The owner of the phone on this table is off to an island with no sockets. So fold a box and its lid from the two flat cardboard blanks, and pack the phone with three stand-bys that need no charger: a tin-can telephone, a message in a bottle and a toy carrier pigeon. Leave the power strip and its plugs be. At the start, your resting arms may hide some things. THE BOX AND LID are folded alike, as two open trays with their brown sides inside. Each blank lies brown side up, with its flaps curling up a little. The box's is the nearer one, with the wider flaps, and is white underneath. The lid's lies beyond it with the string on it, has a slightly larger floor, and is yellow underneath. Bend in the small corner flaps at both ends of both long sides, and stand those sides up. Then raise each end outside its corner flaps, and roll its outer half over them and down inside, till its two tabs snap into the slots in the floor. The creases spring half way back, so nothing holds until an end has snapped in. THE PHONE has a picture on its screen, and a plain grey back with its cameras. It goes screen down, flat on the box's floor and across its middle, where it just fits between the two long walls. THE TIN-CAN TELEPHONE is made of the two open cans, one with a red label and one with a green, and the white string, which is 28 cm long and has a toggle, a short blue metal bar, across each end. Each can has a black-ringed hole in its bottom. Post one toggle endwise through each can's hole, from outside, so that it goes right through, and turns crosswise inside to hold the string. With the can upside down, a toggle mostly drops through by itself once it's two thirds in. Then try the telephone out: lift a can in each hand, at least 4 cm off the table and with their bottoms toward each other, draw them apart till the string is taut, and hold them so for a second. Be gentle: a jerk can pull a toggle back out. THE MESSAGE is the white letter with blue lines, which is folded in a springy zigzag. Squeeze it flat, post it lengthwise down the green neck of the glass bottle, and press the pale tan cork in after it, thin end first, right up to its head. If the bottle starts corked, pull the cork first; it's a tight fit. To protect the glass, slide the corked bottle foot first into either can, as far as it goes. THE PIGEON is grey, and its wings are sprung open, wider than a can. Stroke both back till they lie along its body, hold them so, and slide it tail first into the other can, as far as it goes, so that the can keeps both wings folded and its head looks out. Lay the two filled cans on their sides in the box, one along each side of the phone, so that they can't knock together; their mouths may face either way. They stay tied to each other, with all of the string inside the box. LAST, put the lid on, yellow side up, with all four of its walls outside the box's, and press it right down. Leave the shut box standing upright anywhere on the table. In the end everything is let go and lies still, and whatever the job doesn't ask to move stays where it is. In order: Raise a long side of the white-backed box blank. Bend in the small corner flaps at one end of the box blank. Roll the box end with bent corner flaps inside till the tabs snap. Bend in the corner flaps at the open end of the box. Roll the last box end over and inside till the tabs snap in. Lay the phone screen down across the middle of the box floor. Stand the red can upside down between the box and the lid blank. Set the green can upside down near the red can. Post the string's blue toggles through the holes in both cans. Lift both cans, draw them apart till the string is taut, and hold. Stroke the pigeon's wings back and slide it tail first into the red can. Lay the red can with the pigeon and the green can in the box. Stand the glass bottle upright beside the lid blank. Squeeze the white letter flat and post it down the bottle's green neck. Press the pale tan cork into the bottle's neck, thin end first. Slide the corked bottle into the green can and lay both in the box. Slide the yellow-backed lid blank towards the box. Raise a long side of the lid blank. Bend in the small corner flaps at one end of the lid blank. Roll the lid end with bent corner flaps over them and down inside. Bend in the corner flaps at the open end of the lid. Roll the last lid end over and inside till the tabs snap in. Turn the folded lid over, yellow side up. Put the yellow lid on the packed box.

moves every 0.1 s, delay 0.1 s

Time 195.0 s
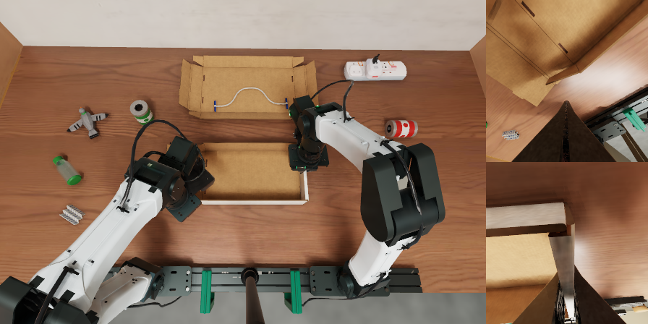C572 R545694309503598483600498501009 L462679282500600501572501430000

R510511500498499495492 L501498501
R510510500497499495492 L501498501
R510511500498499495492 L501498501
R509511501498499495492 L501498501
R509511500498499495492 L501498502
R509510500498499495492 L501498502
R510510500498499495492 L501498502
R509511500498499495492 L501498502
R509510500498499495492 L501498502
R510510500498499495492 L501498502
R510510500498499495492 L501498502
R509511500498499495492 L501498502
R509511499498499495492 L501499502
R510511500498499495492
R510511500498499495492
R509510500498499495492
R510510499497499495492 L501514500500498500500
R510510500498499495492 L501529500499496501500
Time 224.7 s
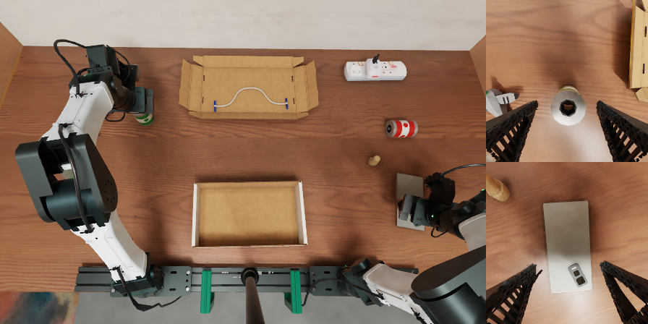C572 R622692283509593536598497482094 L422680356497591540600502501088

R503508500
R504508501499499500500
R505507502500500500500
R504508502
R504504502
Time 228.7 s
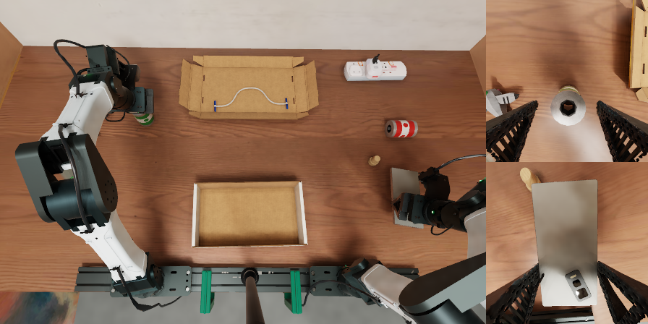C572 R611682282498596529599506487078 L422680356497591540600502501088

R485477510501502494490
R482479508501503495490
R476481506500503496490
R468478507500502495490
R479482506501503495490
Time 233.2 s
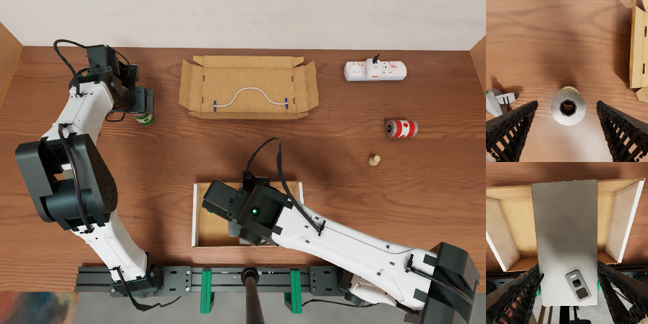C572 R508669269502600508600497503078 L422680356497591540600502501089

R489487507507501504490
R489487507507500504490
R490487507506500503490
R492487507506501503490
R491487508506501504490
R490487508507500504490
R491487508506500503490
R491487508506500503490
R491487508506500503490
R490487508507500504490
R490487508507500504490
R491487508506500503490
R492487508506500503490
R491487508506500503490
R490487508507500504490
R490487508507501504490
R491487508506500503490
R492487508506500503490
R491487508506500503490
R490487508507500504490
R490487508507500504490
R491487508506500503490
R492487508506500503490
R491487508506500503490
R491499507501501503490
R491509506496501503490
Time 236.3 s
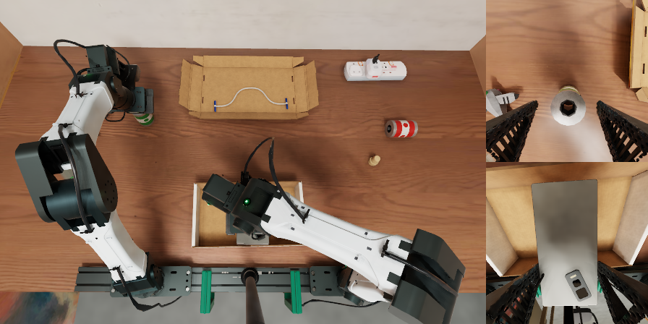C572 R507676269501600497600499501078 L422680356497591540600502501089

R497508505
R498507505
R497506506503499501490
R497506506503499501490
R497506506503500501490
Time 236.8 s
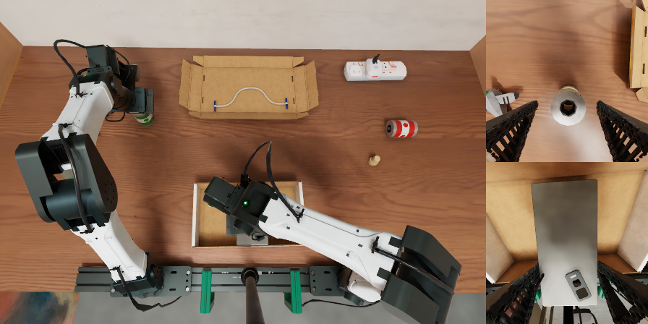C572 R507680268501600497600499502078 L422680356497591540600502501089

R497503506503500501490
R497500506503500501490
R496498507503500501490
R497498507503500501490
R496498507504500502490
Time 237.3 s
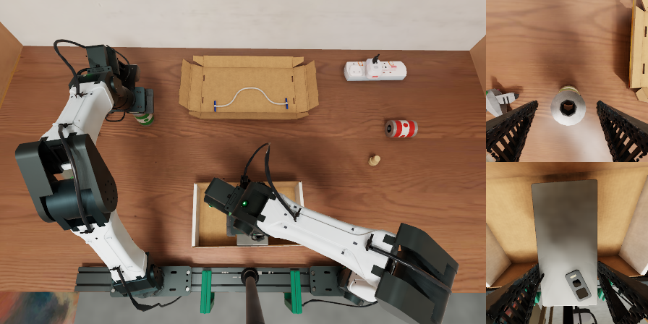C572 R507682268502600496600498502078 L422680356497591540600502501089

R496497507504500502490
R496497506504500502490
R497496506504500502490
R497496506504500502490
R496495506504500502490
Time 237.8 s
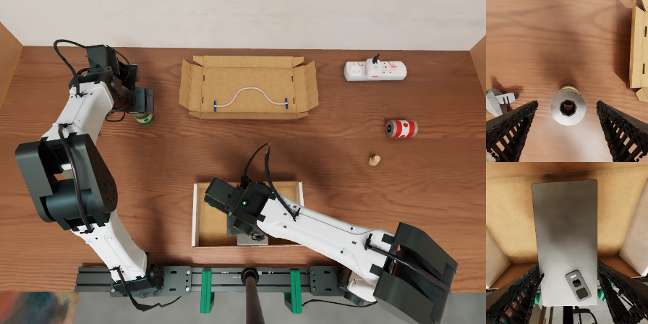C572 R507682268502600496600498502078 L422680356497591540600502501089

R495495507504500502490
R495495507504500502490
R495495507504500502490
R495495507504500502490
R495495507504500502490
R495495506503500502490
R496495505503500502490
R496495505503500502490
R496495505503500501490
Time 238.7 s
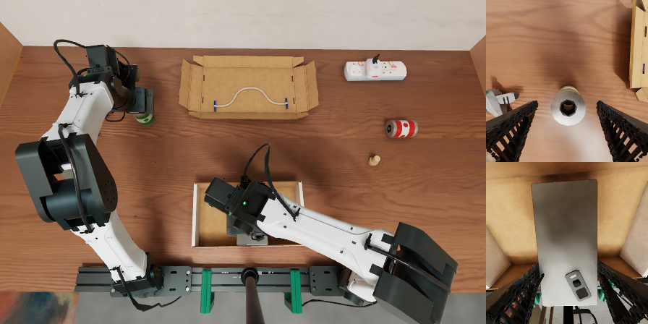C572 R507682268501600497600499502078 L422680356497591540600502501089

R497495504
R497495504
R497495505
R497495505
R497495504
R497495504
R497498505
R496502506503499501490
R496505507
R499508507
R502511507
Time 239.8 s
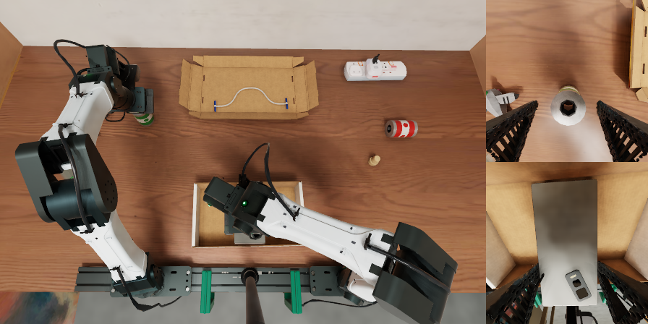C572 R505683270498600498600502502078 L422680356497591540600502501089

R504512507
R505513506
R505513505
R505514503502499498490
R505514502503499498490
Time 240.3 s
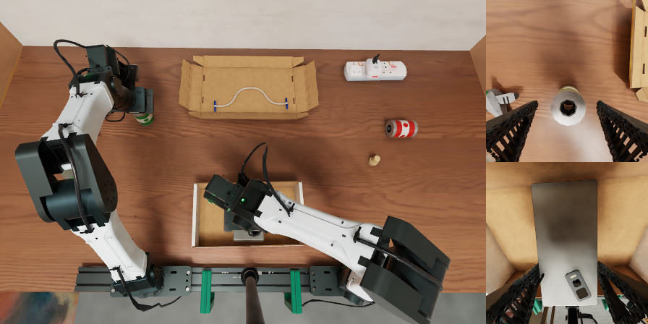C572 R504687272498600499600502502078 L422680356497591540600502501089

R505514501506500497490
R505513500509500497490
R505513500512500497490
R506513498513501497490
R506512497512501498490
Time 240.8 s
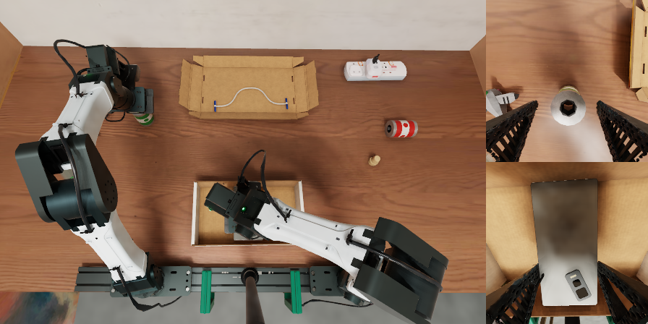C572 R504691272498600508600502504078 L422680356497591540600502501089

R506512497512502498490
R507511496512502498490
R507510496511502498490
R507508496508502498490
R507507496508502498490
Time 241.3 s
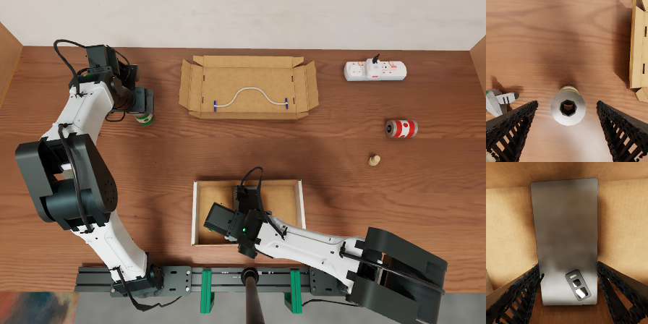C572 R504696272498597525600501504078 L422680356497591540600502501089

R507508496509502499490
R507508497509502498490
R507505497506502498490
R506503498503502498490
R506502499503502498490
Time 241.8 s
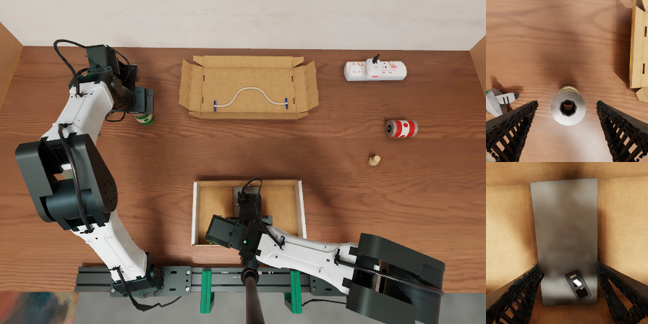C572 R505698271498595531600501504078 L422680356497591540600502501089

R505502500502502498490
R505502500502501498490
R505502500502501498490
R505502500502501498490
R505502500502501498490
R505502500502501498490
R505502500502501498490
R505502500
R504502500
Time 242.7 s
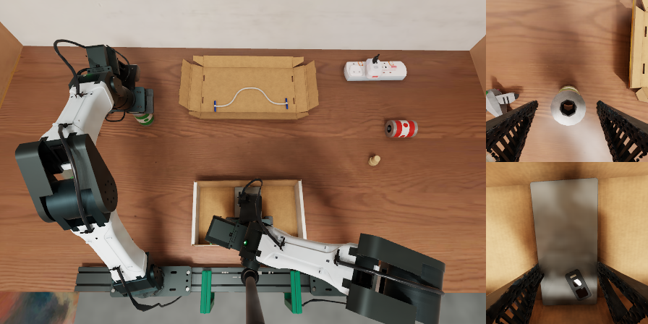C572 R505698271498595532600501503078 L422680356497591540600502501089

R503501500
hold
hold
R502501500501500500518
R501501500501500500518
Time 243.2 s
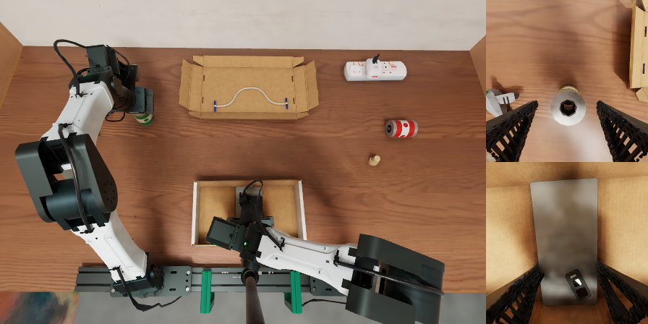C572 R506698271499594533600500502080 L422680356497591540600502501089

R501501499500500500512
R500501498
R500501498
R500501498
R500501498
R500501498
R500501498
R500501498
R500501498
R500501498
R500501498
R500501498
R500489499500500502500
R501477500500500505500
R499456506501500505500
R496439512501500506500
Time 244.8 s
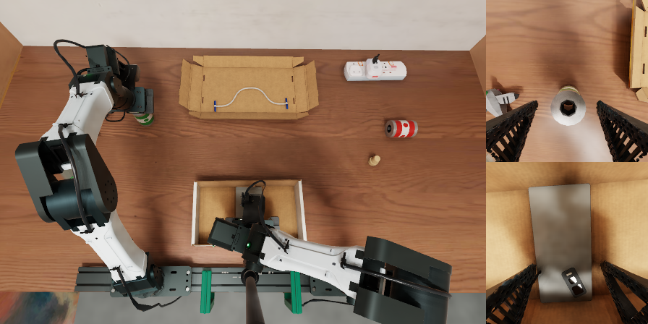C572 R509694271500594534600499502094 L422680356497591540600502501089

R503439524503505504500
R512444534506510504500
R524460534507512501500
R529470533508513499500
R530475532509513499500
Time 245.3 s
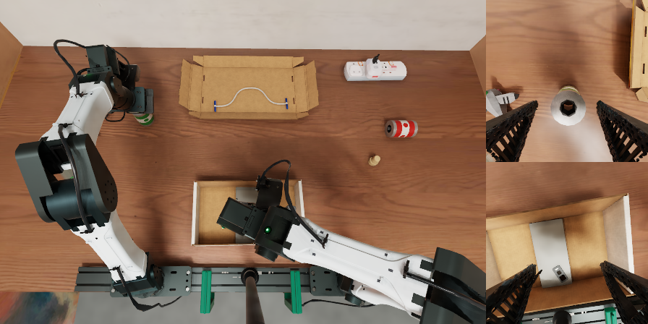C572 R518679279507593536599497488094 L422680356497591540600502501089

R519479524508509500500
R522480524508509499500
R529482525508511497500
R537481529509514496500
R526484521507509497500
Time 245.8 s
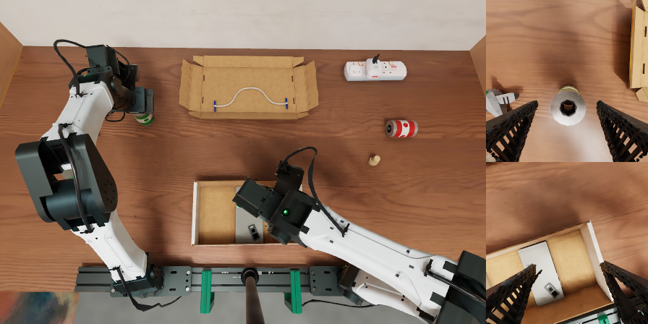C572 R528674287515590540596496473094 L422680356497591540600502501089

R528486520507509496500
R533488522507511495500
R541488525507513494500
R543489526507514493500
R544490525507513492500
